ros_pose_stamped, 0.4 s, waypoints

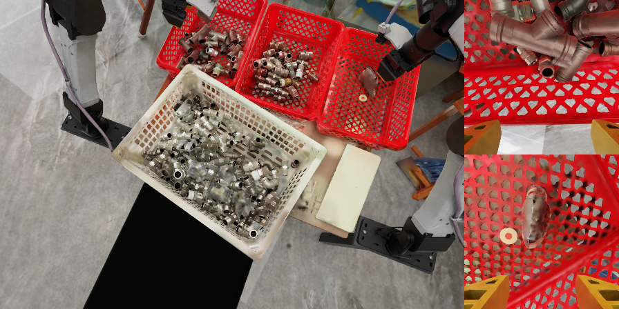R 435 -281 116, 8 4 -100, 82 -56 5, 44. L 382 319 132, 3 10 -99, -100 3 -3, 59. Camera -127 -21 769, 26 9 -96, 36 -93 1
right_pose: {position: {x: 0.4347, y: -0.2814, z: 0.1159}, orientation: {x: 0.883, y: 0.467, z: 0.046, w: 0.003}}
right_gripper: {position: 0.0439}
left_pose: {position: {x: 0.3823, y: 0.3191, z: 0.1320}, orientation: {x: -0.695, y: 0.717, z: 0.025, w: 0.047}}
left_gripper: {position: 0.0594}

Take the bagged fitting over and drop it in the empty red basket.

right_pose: {position: {x: 0.4348, y: -0.2814, z: 0.1159}, orientation: {x: 0.883, y: 0.467, z: 0.046, w: 0.003}}
right_gripper: {position: 0.0446}
left_pose: {position: {x: 0.3829, y: 0.3271, z: 0.0799}, orientation: {x: -0.692, y: 0.714, z: 0.077, w: 0.074}}
left_gripper: {position: 0.0604}
